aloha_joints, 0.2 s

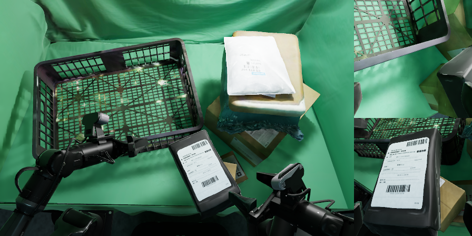R joints 67 27 -48 -13 63 43, 98 -169 289, 47 64 -61, 53 -75 -39, 100. L joints -18 54 -46 -31 49 -7, 218 143 225, 44 -58 -69, -10 -79 61, 100. Camera 13 -10 886, 40 3 -92, 4 -100 -2
[-0.310, 0.935, -0.803, -0.541, 0.859, -0.130, 1.00, 1.168, 0.471, -0.836, -0.223, 1.099, 0.743, 1.00]

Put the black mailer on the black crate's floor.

[-0.383, 1.212, -1.033, -0.698, 0.954, -0.156, 1.00, 1.277, 0.570, -0.914, -0.076, 1.097, 0.748, 1.00]
